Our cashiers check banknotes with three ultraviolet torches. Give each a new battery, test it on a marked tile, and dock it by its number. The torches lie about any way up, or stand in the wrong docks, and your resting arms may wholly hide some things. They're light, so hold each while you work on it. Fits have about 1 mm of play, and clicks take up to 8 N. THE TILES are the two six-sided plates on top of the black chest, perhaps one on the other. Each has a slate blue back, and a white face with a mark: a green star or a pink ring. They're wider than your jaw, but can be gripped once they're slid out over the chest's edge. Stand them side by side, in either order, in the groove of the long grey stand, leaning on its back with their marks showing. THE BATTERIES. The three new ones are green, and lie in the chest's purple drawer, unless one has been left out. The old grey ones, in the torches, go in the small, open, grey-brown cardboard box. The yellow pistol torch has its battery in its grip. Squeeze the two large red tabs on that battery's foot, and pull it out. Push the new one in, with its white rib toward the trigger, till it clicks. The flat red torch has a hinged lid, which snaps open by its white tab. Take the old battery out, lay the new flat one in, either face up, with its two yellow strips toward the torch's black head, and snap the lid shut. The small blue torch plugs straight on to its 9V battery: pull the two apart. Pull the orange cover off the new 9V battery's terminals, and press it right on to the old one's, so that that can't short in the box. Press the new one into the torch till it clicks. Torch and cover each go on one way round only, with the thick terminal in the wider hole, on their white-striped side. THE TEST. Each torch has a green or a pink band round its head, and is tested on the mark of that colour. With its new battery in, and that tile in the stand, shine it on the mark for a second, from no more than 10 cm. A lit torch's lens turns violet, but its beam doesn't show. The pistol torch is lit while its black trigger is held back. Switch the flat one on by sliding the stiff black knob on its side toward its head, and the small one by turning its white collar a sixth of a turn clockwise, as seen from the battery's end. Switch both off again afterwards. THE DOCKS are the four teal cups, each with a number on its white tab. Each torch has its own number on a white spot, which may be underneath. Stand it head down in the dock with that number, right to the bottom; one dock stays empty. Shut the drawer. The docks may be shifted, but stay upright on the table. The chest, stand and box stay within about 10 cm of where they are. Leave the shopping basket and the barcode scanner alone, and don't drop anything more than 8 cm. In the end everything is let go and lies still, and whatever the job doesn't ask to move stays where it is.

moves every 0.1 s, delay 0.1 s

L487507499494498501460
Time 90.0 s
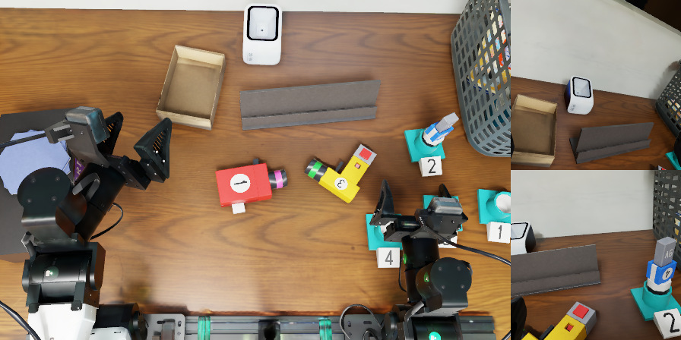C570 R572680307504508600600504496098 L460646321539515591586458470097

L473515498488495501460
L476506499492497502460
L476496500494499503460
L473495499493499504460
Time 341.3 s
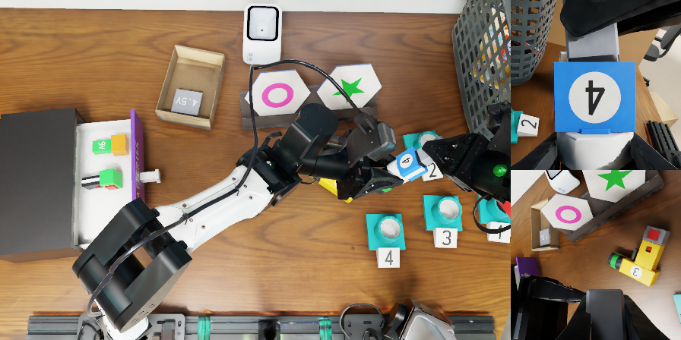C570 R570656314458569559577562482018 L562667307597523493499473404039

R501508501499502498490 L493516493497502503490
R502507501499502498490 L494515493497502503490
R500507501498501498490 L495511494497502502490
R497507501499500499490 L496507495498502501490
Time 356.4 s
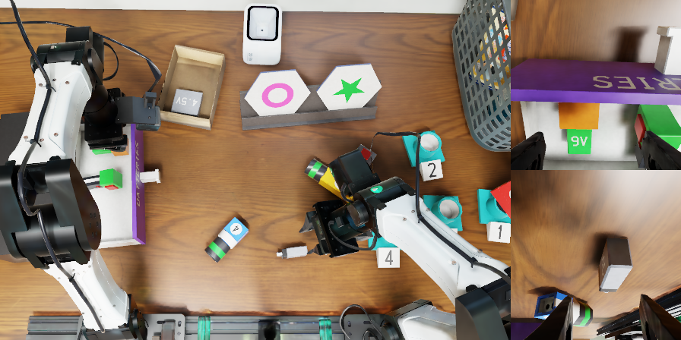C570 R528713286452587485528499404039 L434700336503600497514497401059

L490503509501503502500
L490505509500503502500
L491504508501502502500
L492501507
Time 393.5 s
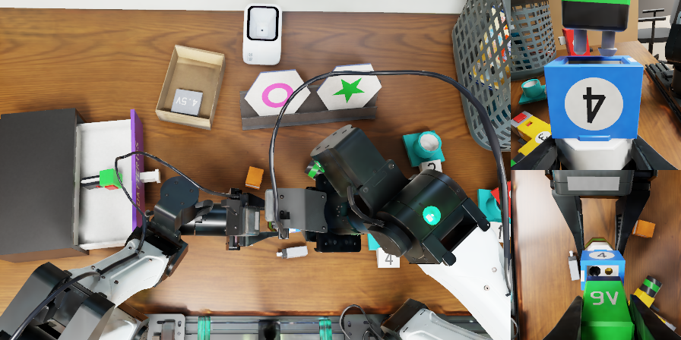C570 R520660287461591515500484599027 L516682290599512501499514401039

R500498498
R500498498
R500498498
R500498498
R500499498
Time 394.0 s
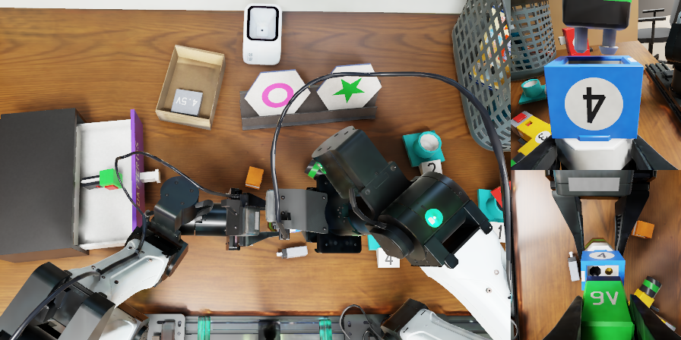C570 R520660287460591515500484599027 L516682290599512501499514401039

hold
hold
hold
hold
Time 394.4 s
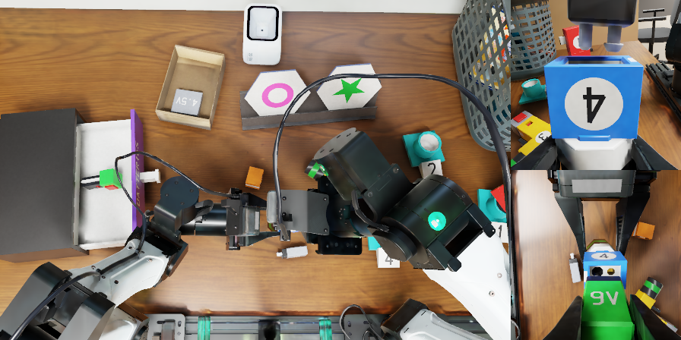C570 R520660287459590515501484599027 L516682290599512501499514401039

R499503501499499499490
R498505502498499499490
R497507503497500498490
R497510504497500497490
R497512505496500496490
R497512505496500496490
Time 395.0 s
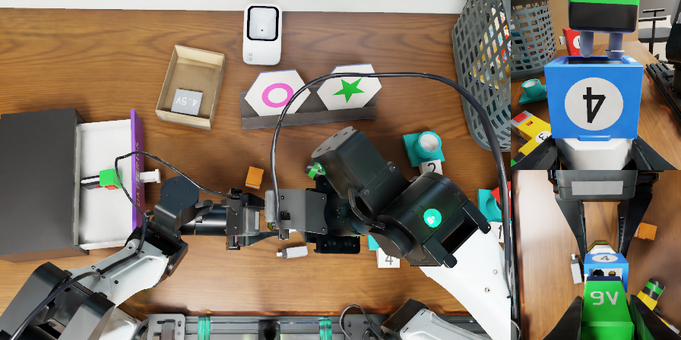C570 R519661287460591514501485599027 L516682290599512501499514401039

R497512505496500496490
R497512505496500496490
R497512504496500496490
R497512504496500496490
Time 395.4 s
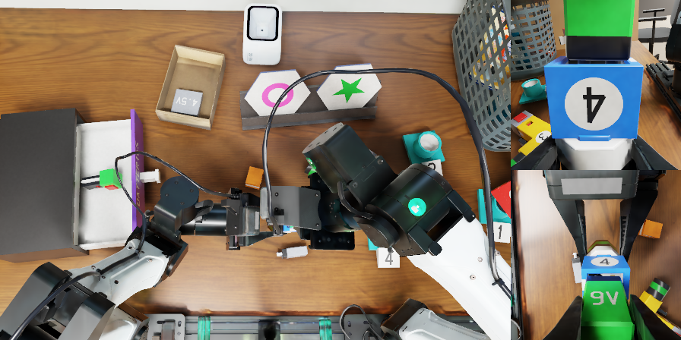C570 R518663288462592511500488599027 L516682290599512501499514401039

R497513504497500496490
R496515503497499497490
R497513502498499498490 L500498499
R498514501497499497490 L500496498
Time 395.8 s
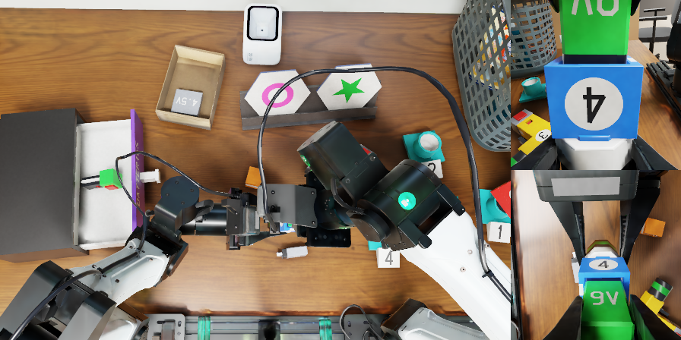C570 R518666289464593510500489599027 L516683290599513501500514401039

R498513501497499496490 L500495498501501499490
R498515501496499496490 L501493498502501498490
R499515501496499496490 L501492498502501498490
R499518501496499495490 L501491498503502498490
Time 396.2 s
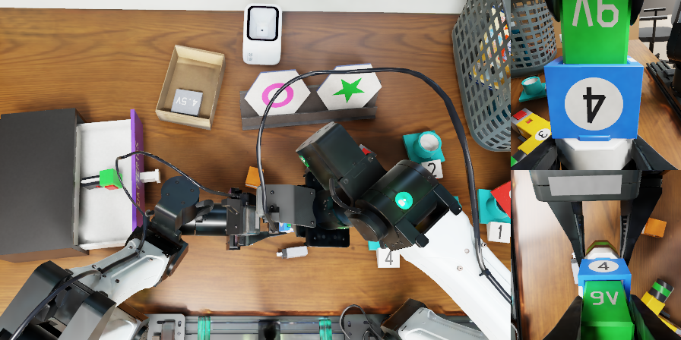C570 R518666289464593510500489599027 L516683290599513501500513401039

R499521500495499494490 L501489499503502497490
R499524500495499493490 L501487498504502497490
R500523500495499493490 L501487498504502497490
R500526499494499493490 L502485497505503496490
R500528499493499492490 L502482496506504495490
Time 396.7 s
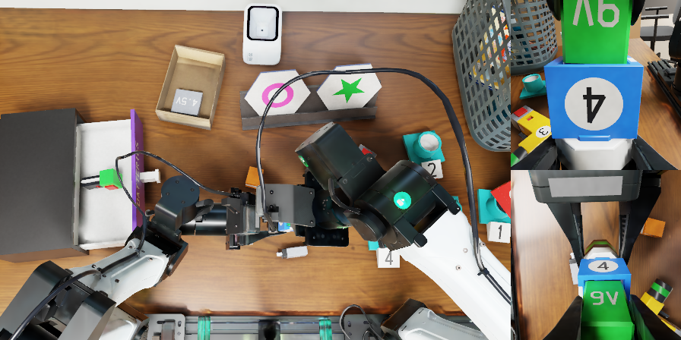C570 R517667289464593511500489599027 L515683290599514502500512401039

R500527498493499492490 L502482496506504496490
R500500500500500500490 L500500500500500500490
hold
hold
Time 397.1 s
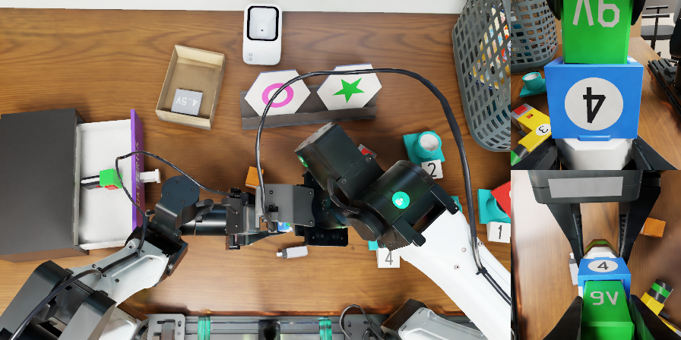C570 R517667289464593511500489599027 L515684290599514502501512401039

hold
hold
L500499500500500500520
L500499500500500500520
L500499500500500500517
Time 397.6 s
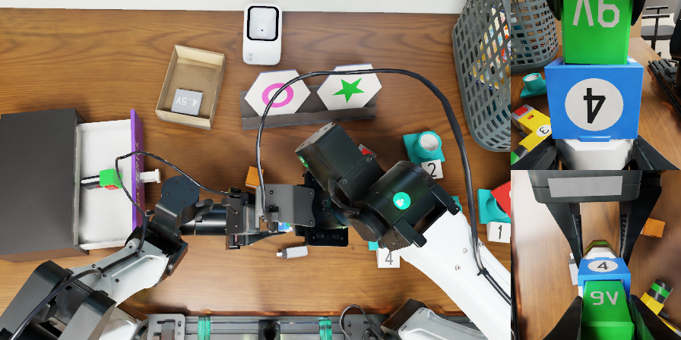C570 R517667289464593511500489599027 L515683291599514503501513401049

L499502499
L499503498
L499503498
L485501498
L471500498
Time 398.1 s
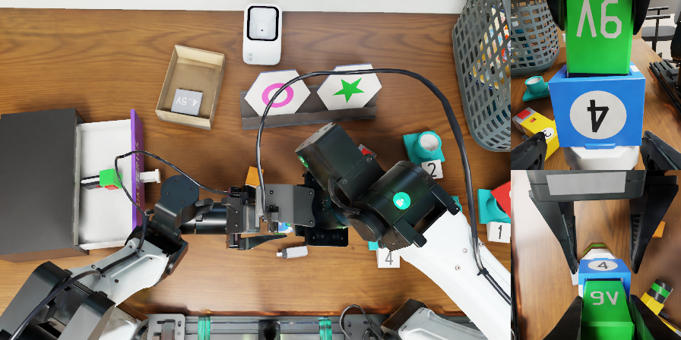C570 R517667289464593511501489599027 L515683291599514503501513401058

L472493506504502501500
L479490510509506501500
L491490508511507500500
L497489504512506498500
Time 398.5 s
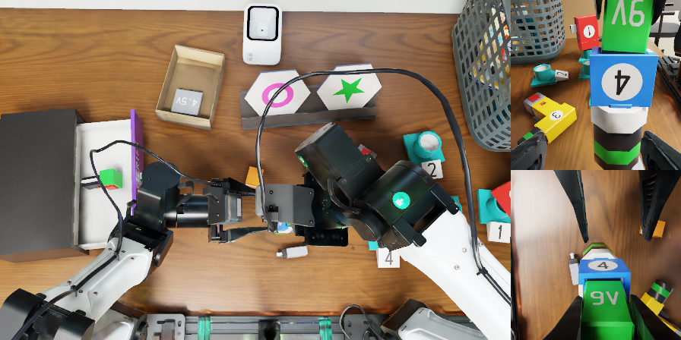C570 R517667289464593511501489599027 L507681295599516505503512401058

R511500510504506504490 L499497497506505499500
R521499521508511507490 L498500497502503499500
R532497528512516510490 L498500499
R535493529514517512490
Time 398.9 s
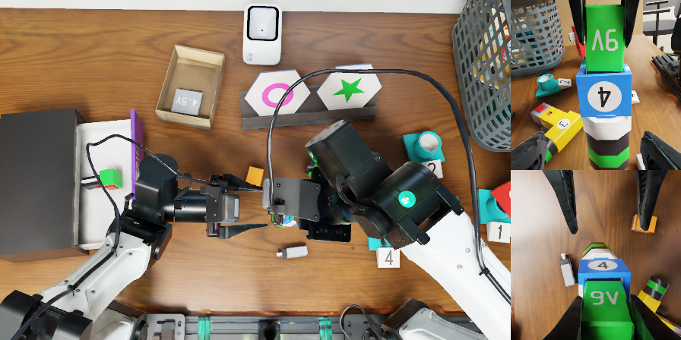C570 R521669294461591517509485599027 L507679295599515502499518402058

R525493518510511509490
R523496517509510508490
R525497522511512509490
R522497517510510507490
